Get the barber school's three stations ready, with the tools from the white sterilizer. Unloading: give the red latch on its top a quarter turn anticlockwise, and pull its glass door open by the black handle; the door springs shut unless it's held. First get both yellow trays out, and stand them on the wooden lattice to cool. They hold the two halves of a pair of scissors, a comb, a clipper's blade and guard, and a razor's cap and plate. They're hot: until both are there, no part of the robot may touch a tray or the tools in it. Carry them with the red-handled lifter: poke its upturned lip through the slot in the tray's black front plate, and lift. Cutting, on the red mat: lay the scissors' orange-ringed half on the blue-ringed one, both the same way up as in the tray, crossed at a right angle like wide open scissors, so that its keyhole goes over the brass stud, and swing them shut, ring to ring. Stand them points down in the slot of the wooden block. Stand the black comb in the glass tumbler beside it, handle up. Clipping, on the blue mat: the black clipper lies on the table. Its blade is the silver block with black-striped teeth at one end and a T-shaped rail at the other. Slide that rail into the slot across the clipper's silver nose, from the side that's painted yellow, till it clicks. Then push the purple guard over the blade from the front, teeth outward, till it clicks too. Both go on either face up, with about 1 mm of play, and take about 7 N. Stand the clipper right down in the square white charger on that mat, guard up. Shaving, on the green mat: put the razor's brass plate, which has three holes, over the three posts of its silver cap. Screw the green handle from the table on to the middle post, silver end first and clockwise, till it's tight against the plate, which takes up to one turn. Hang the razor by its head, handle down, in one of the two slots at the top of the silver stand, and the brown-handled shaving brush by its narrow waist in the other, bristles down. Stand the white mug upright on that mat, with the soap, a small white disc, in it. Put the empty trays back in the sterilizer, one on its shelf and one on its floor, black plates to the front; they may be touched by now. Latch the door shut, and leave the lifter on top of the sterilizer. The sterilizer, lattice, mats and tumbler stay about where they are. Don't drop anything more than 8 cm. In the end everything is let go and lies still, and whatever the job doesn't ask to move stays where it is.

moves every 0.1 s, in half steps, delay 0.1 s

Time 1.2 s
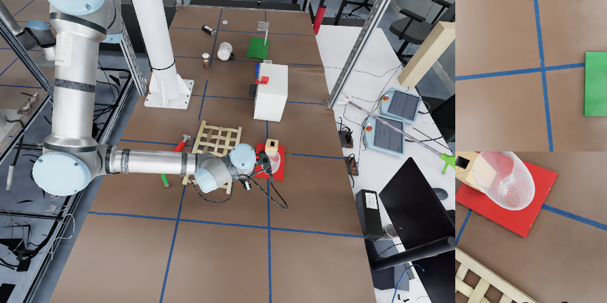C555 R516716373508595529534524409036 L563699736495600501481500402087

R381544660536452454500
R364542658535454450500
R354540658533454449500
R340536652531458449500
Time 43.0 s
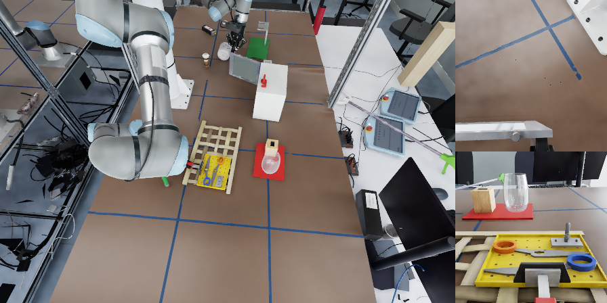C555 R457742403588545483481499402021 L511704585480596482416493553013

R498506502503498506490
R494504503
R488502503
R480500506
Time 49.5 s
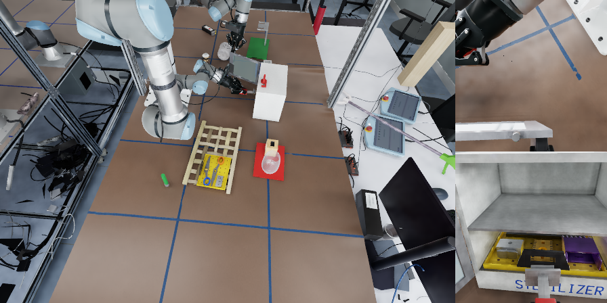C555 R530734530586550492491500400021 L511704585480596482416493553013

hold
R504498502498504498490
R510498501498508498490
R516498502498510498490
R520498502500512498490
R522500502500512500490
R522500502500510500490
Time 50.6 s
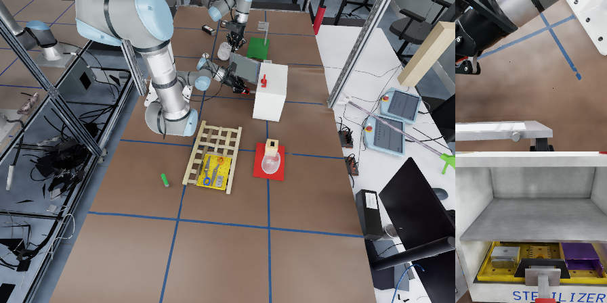C555 R534734531586549485483499401021 L511704585480596482416493553013

R510500501
R506500501
hold
hold
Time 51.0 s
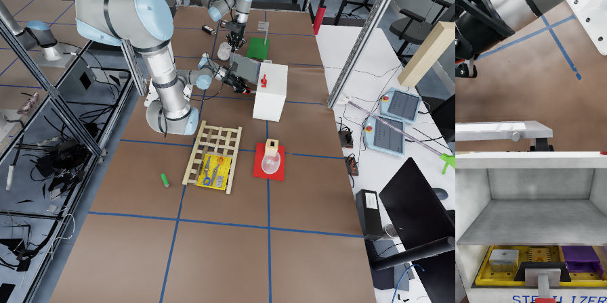C555 R535734531586549483481499402021 L511704585480596482416493553013

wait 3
R500496500
R500490500
R498486496500498496490
R498484496501498492490
R495488492501496488490
R491492493501494486490
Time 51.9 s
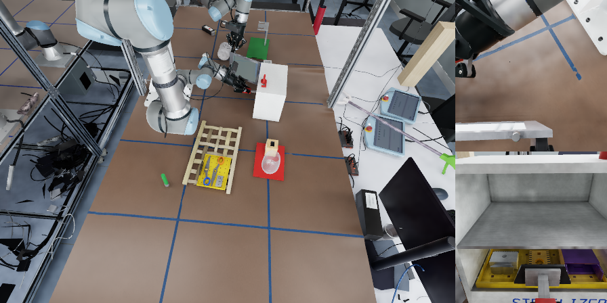C555 R536733531586548483481499402021 L511704585480596482416493553013

R487494491500492484490
R485494491500490482490
R471490491501490488490
R457486494503490494490
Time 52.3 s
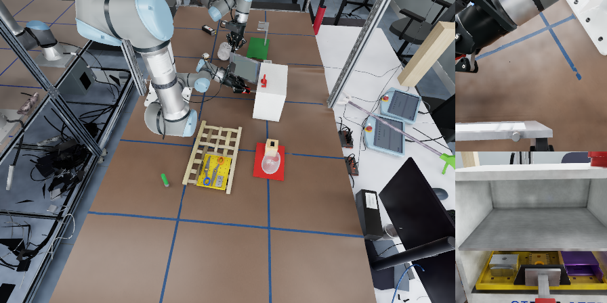C555 R535732530589543486484501401021 L511704585480596482416493553013

R441484496504490500490
R430482499504490502490
R418484500502488502490
R409488499502488502490
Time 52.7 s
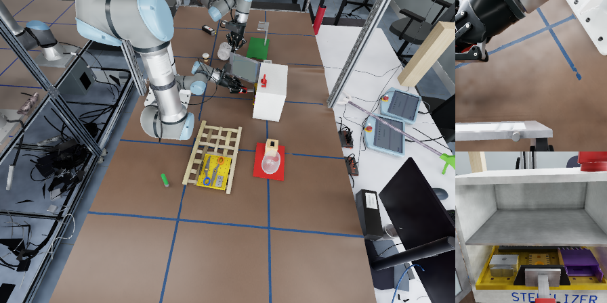C555 R527730529590542491489502401021 L511704585480596482416493553013

R403492495500486502490
R399496492498484500490
R396498484498478498490
R397500476496474496490
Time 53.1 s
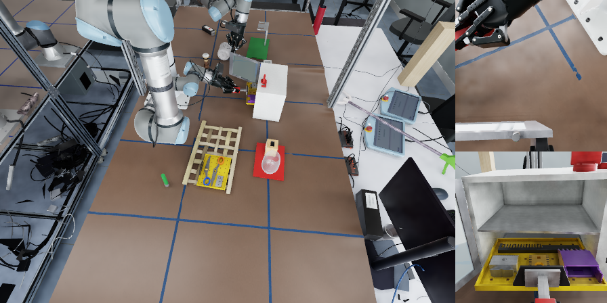C555 R517730529590543495494502400021 L511704585480596482416493553013

R400502465496468496490
R403502455496464496490
R402502459496466496490
R400502465498470496490
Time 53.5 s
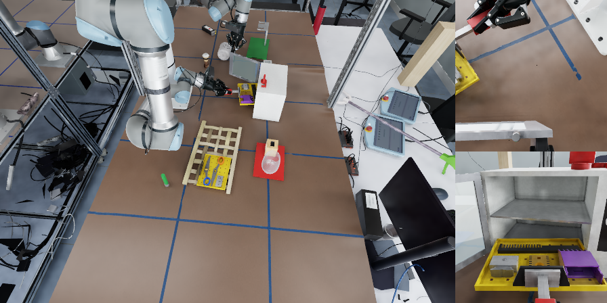C555 R505730525591542506506500400021 L511704585480596482416493553013

R401502473498480496490
R406500479500488498490
R417498454500500498490
R429498428500508498490
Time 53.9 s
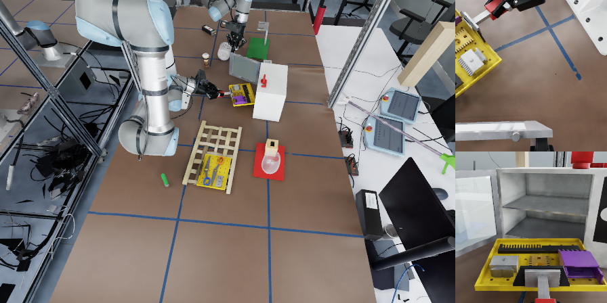C555 R494731522590541514516499401021 L511704585480596482416493553013

R435498390500516498490
R436498357500520498490
R436496337500524498490
R437494327502526498490
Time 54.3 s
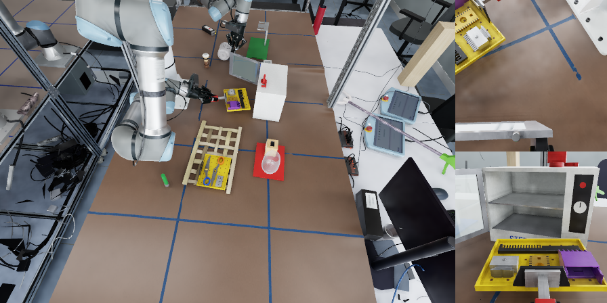C555 R486731510591541509510499401021 L511704585480596482416493553013

R437494325502526498490
R439492325502526498490
R439492321500526498490
R439492319500526498490
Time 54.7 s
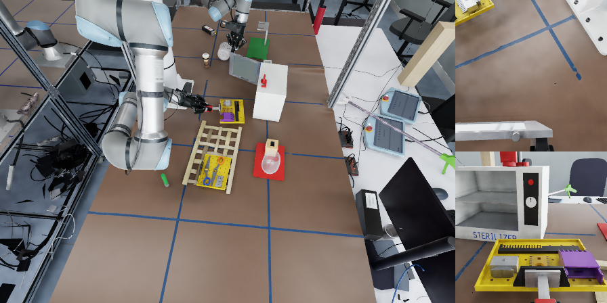C555 R478732489591541499499499400021 L511704585480596482416493553013

R442492329500526498490
R446492338500524498490
R455492366500520498490
R464494391500516498490
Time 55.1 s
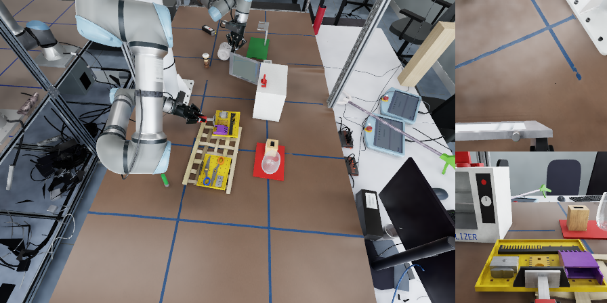C555 R471731469591540489488499401021 L511704585480596482416493553013

R472496418500512498490
R478496440500508498490
R484498459
R489498473
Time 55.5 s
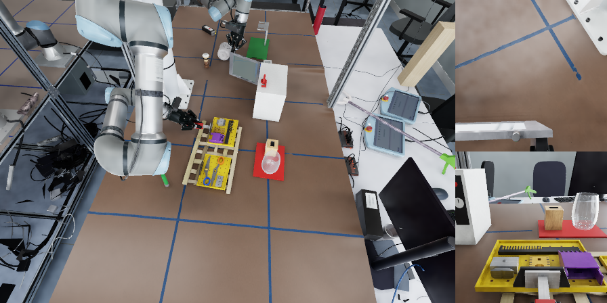C555 R467731458590540483482499402021 L511704585480596482416493553013

R495498484
R497498492
R498498496
hold
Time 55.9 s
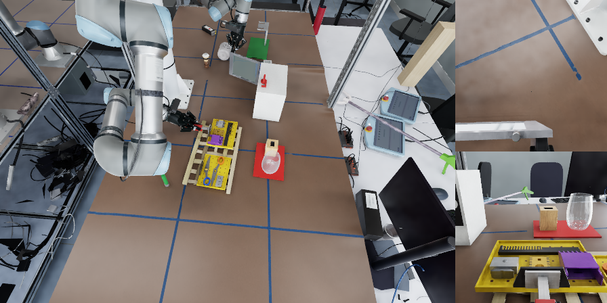C555 R466731455590539482481499402021 L511704585480596482416493553013

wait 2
R498512498
R498524498
R500540498
R500554498
R502554500
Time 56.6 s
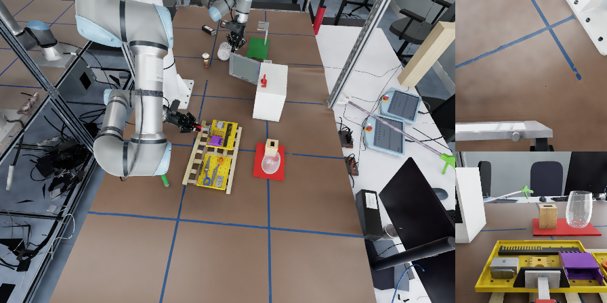C555 R466733455590539483481499402021 L511704585480596482416493553013

R502550500
R502540502500500502490
R500532502503500506490
R500522502503500508490
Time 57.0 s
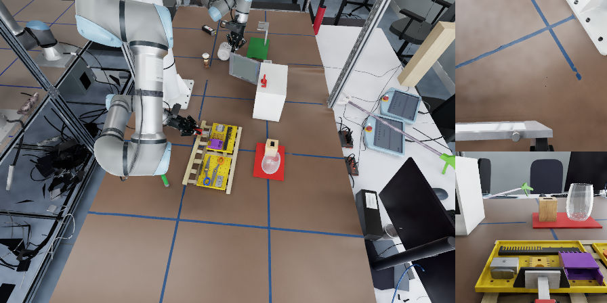C555 R466740455590540483482499402021 L511704585480596482416493553013

R500516502503500508490
R502512500501500508490
R502510500501500508490
R498508500
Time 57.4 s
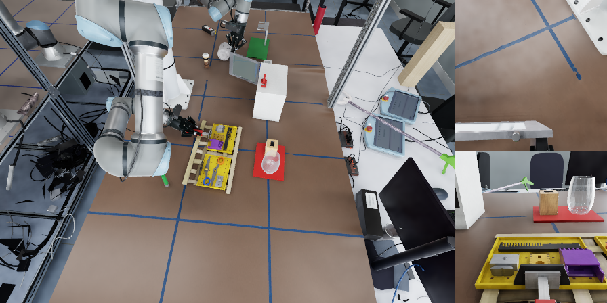C555 R466741455589543483481500402021 L511704585480596482416493553013

R496506500
R488504501
R482502502
R478500502
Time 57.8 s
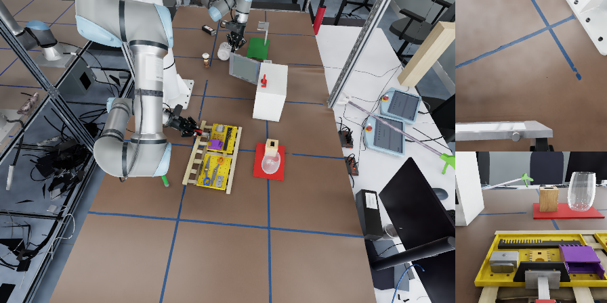C555 R466742455588544483481499402021 L511704585480596482416493553013

R476498504
R480498504
R484496505
R488498503
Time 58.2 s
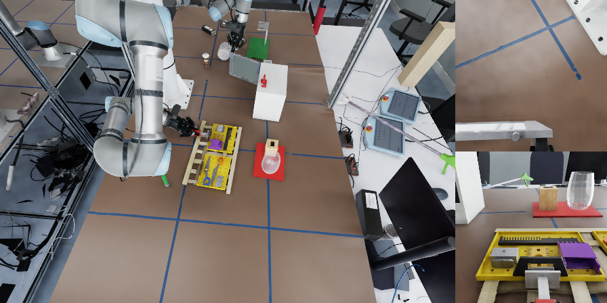C555 R463742455588545483482499402021 L511704585480596482416493553013

R492498503
R496500502
hold
hold
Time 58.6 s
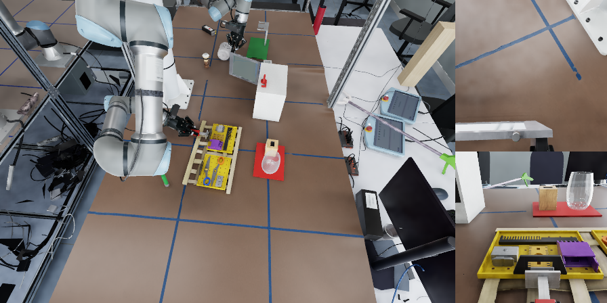C555 R462742455588545483482499402021 L511704585480596482416493553013

hold
R486492505
R473484509
R480460520500500502490
R489438531
R524406546
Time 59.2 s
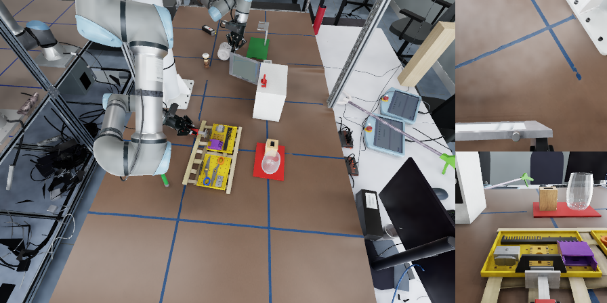C555 R460740457588545483482499402021 L511704585480596482416493553013

R556382557
R585360566
R607344574
R624338581500500498490
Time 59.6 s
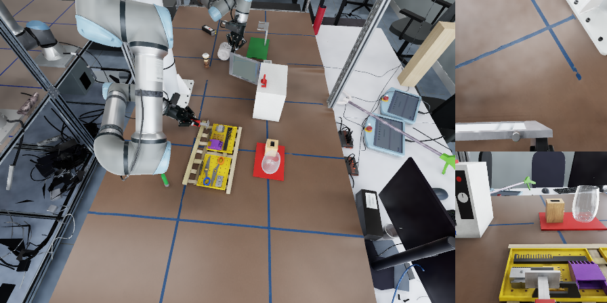C555 R465727463587546483481499402021 L511704585480596482416493553013

R633336586
R643342593
R650348596
R658360602500500496490
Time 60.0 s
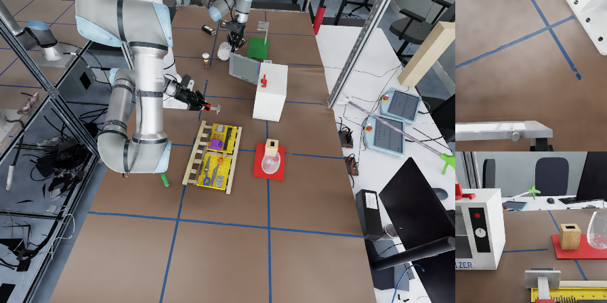C555 R480708473588545483481499402021 L511704585480596482416493553013

R665368605
R671380608
R675390612
R680402616500500496490
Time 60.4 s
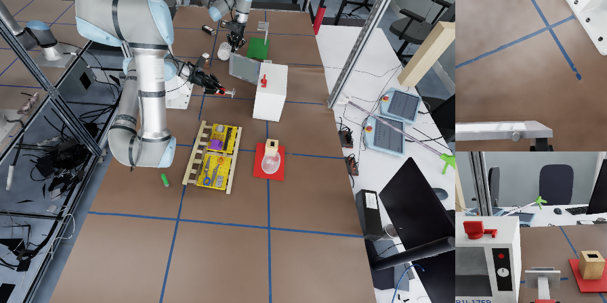C555 R502691488588544482481499402021 L511704585480596482416493553013

R684412617
R686426621
R690438623500500496490
R693462624
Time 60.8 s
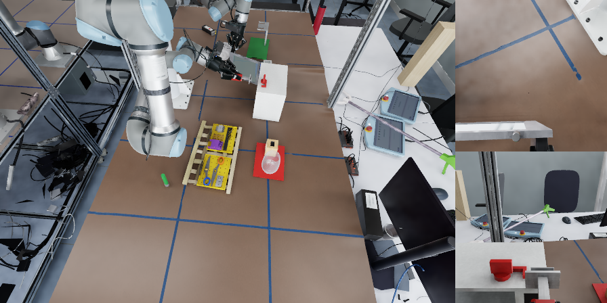C555 R521683500588543482481499402021 L511704585480596482416493553013

R695482626
R690508623500500496490
R686526619
R667538605
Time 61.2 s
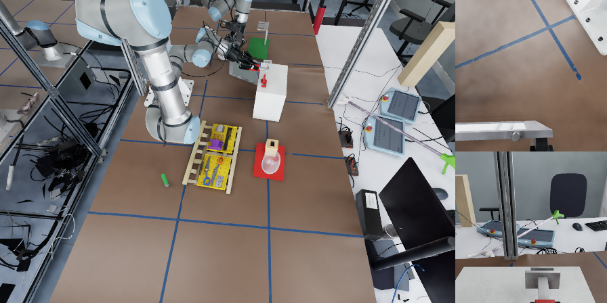C555 R546681517589542482481499402021 L511704585480596482416493553013

R645542591
R615538571
R592534556500500498490
R566526540
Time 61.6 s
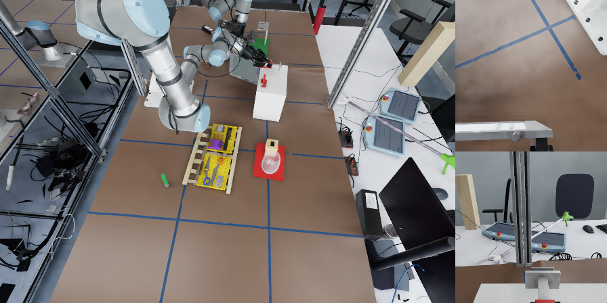C555 R563686528589541482481499402021 L511704585480596482416493553013

R549520530
R534514519
R523510514
R517504506
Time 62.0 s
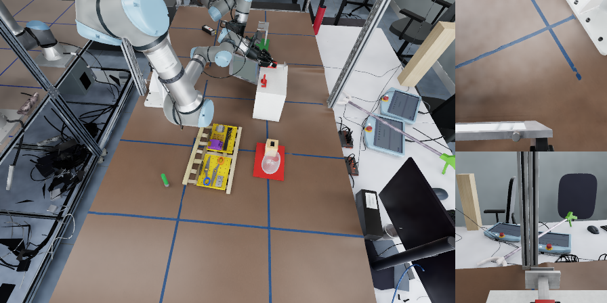C555 R568688531589541482481500402021 L511704585480596482416493553013

R510502503
R506500501
R504500500
hold
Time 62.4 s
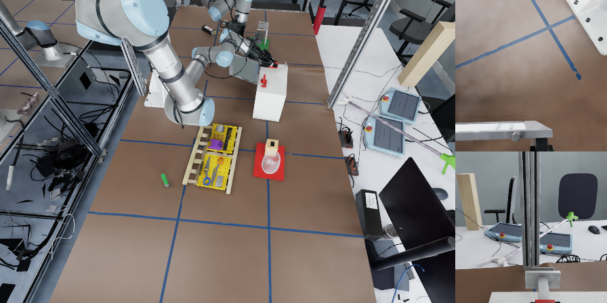C555 R569689532589541482481500402021 L511704585480596482416493553013

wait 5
R500510502
R500520502
R500532502
R500540502
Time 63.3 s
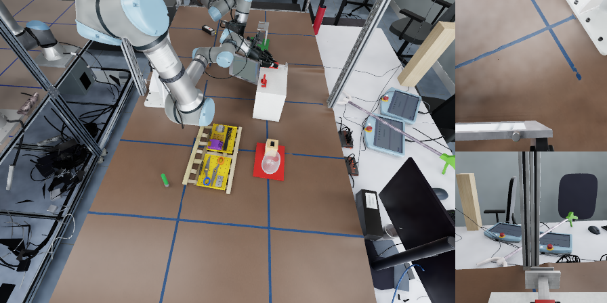C555 R570689532590541482481499402021 L511704585480596482416493553013

R498538502
R498536500
R498528500
R496524500
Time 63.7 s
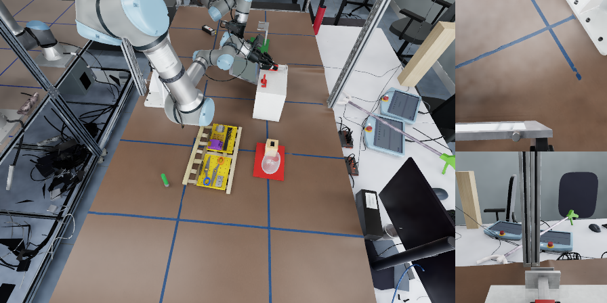C555 R570694532590541482481500402021 L511704585480596482416493553013

R496518500
R496512500
R496508498
R498506498
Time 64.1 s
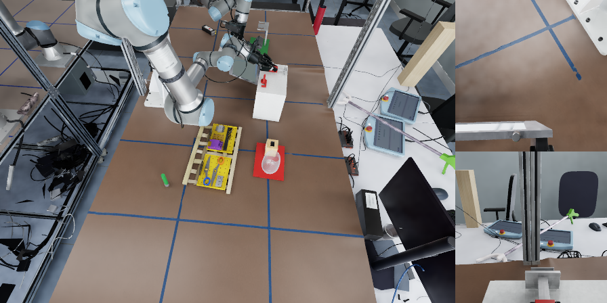C555 R570695532590541482481500402021 L511704585480596482416493553013

R498504498
hold
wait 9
R500500502500500500518
R498500502500500500518
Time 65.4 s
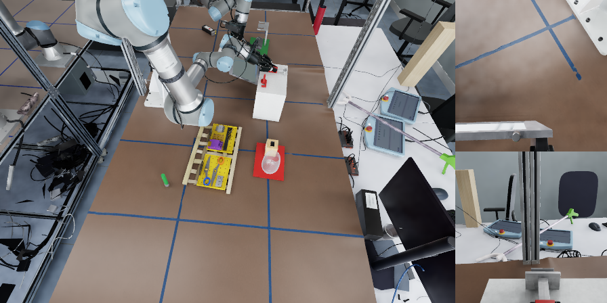C555 R570696532590541482481500402021 L511704585480596482416493553013

R498500502500500500518
R498500502500500500518
R488494503500500500516
R478486504
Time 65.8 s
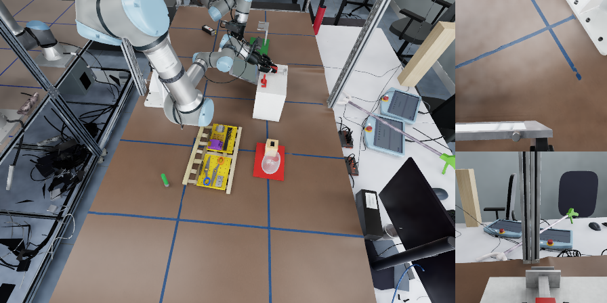C555 R569696532589541482481499402038 L511704585480596482416493553013

R447468509
R419450514500500502500
R412418502501500506500
R415392490503500510500
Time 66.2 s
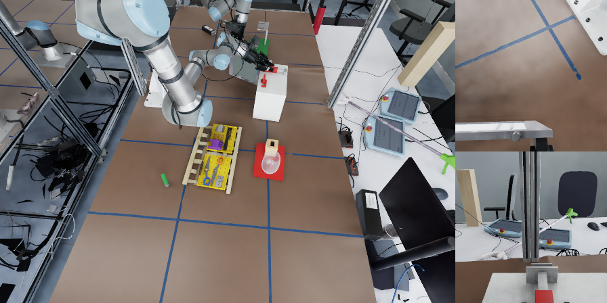C555 R564693533589541482481499402039 L511704585480596482416493553013

R407386451504500524500 L491500487500492500490
R400392417508500537500 L484500475498484500490
R383420385511500551500 L465500445498464500490
R372446359512500561500 L450500418498446500490
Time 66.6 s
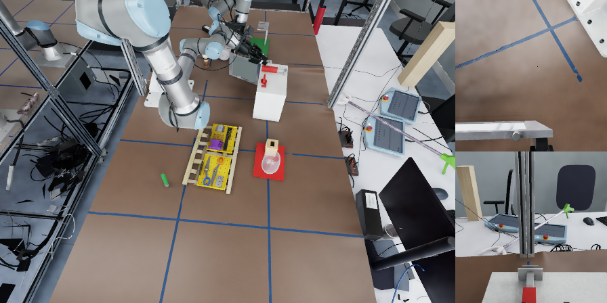C555 R552681529585549483481499402039 L510704584481596482414492551013

R360468342514500567500 L443498391500430500490
R354484335515500571500 L442498371500420500490
R349492331515500573500 L450498356500414500490
R345494330515500573500 L459498347498412500490
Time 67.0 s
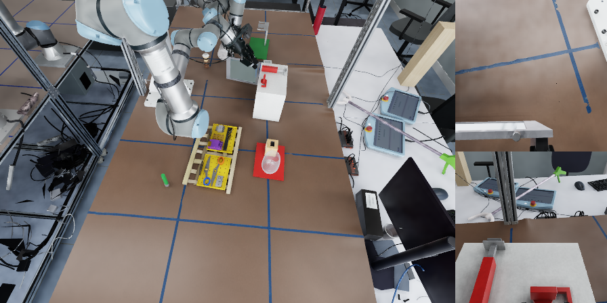C555 R537677511569571486481499402039 L504705573486596478404492527013

R345496330515500573500 L475498344498410498490
R343496330515500575500 L487498341498410498490
R346494334515500573500 L503498339498410498490
R348494336515500573500 L517498340498410500490
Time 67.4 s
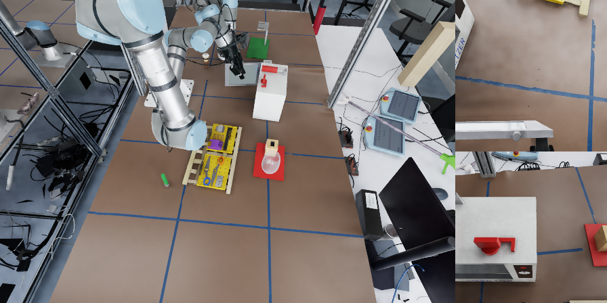C555 R516677488540591491481498402039 L501704553497596474401493486013

R361494352514500565500 L533498344498410500490
R375492367514500559500 L546498347498410500490
R397492393511500547500 L560498354498410500490
R418492415510500539500 L573498360498410500490
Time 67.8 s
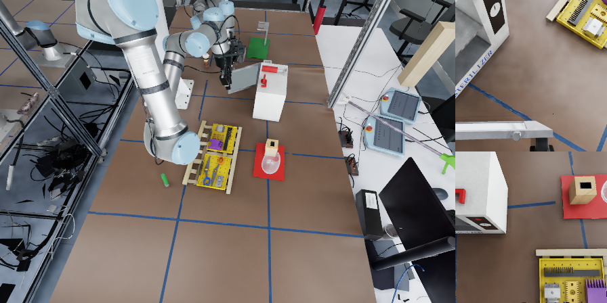C555 R500677470514599496482499402039 L505704535506596474413492450013

R440494437507500527500 L588498369500408500490
R457494454506500522500 L599498376500408500490
R473496468503500514500 L604498392500412498490
R482496480503500508500 L608498405500416500490
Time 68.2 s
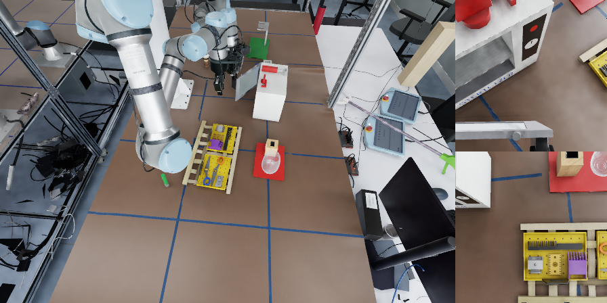C555 R493677463503600498482499402039 L514704521514596477434492425013

R491496489 L597498426500430498490
R495496494 L587498442500440500490
R500496498 L570498457500452500490
L559498468500462500490
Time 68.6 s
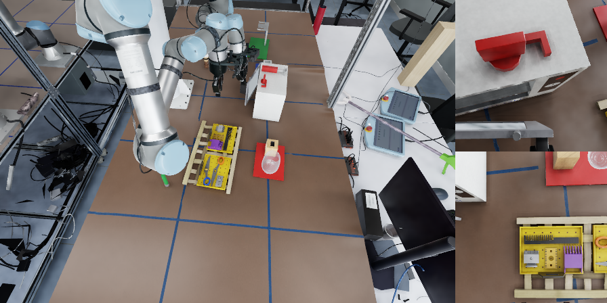C555 R491677461500600499482499402039 L526704511521596483460492409013

L544498478500472500490
L533498483500478498490
L525498488500484498490
L519498490500488498490
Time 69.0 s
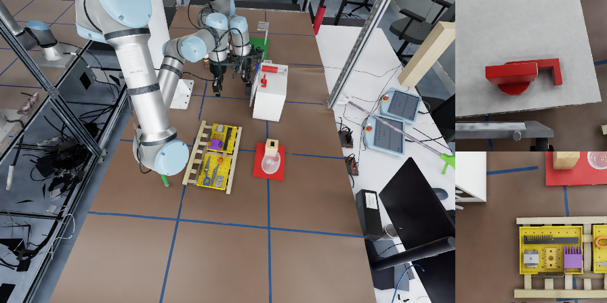C555 R491677461500600499482499402039 L532704508523596486473492404013

L513498493500492498490
L510498495
L506498495
L504498496
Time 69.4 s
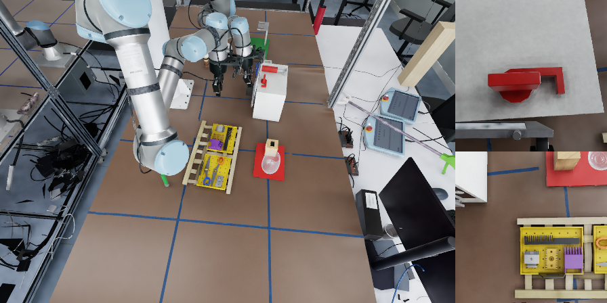C555 R491677461500600499482499402039 L533704508524596487476493403013

L504498496
L504498498
L502500498
hold
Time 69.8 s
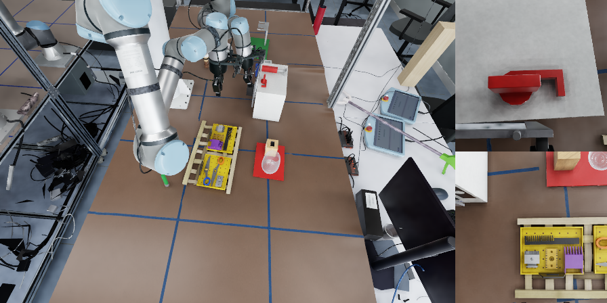C555 R491676461501600499482499402039 L533704507524596487477493403013

hold
L500498498498500500522
L500498498498500500522
L500498498500500500522
L498498498500500500522
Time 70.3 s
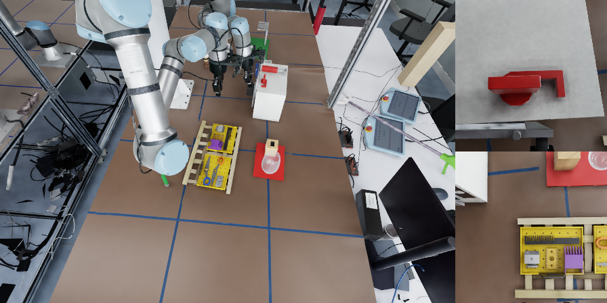C555 R491677461500600499482499402039 L534704507524596487477493403018

L494486503500500502513
L490474503
L481442512
L474414519
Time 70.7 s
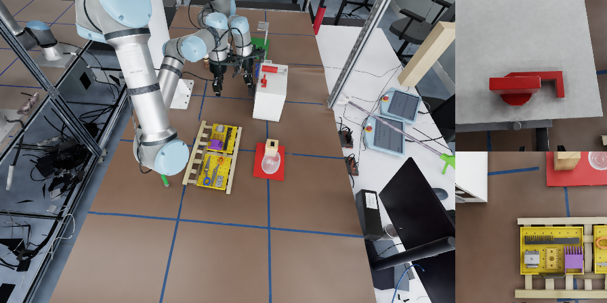C555 R491677461500600499482499402039 L533703508524596487477493403035

L467424549504504504500
L461442578507506507500
L457474621513510513500
L453504657518512516500
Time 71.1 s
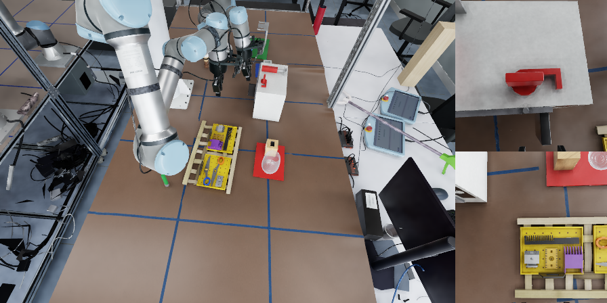C555 R491677461500600499482499402039 L530694512523597488476493403035

L449522686520514518500
L445532704522514520500
L442538714522516522500
L441540721524516524500
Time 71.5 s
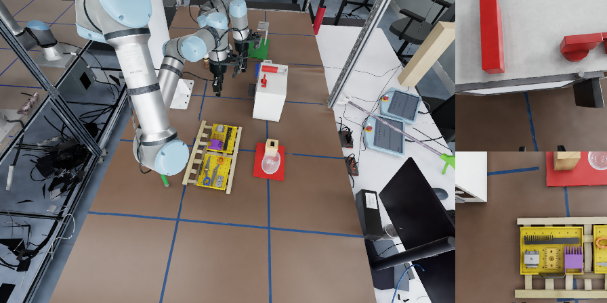C555 R491677461500600499482499402039 L525695532515599494471499404035

L439542725525516526500
L439542725525518526500
L439542727523518526500
L439542727523518526500
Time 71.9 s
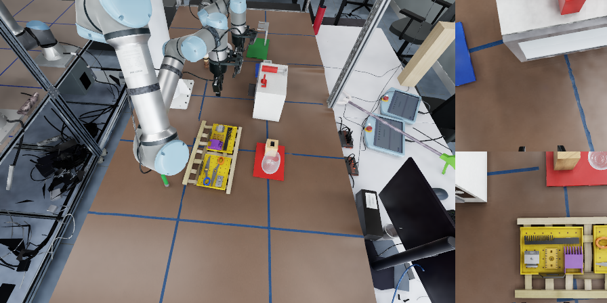C555 R491677461500600499482499402039 L517701562504600505464506407035

L439540727521518526500
L439540727521516526500
L439540725521516528500
L437540725521516528500
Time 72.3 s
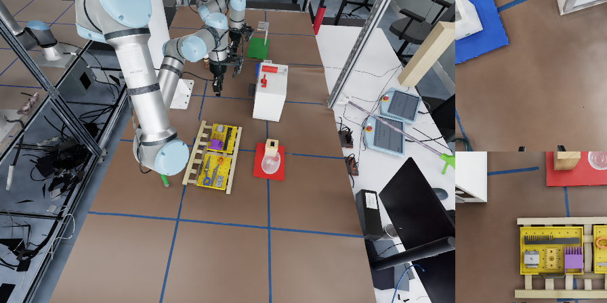C555 R491677461500600499482499402039 L511705586495599513457510410035

L437540725519516528500
L437538725519516528500
L439538725519516528500
L439538725519516530500
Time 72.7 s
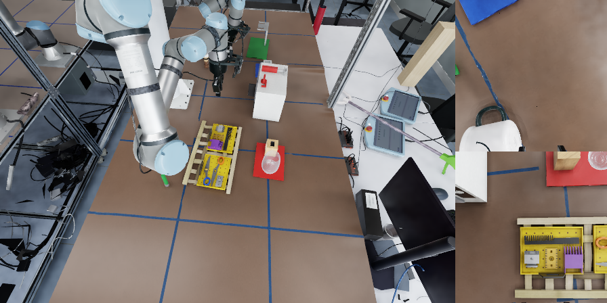C555 R491677461500600499482499402039 L504710613485597522450512414035

L439538725517516531500
L439538725517516531500
L437538725517516531500
L439538725515516531500
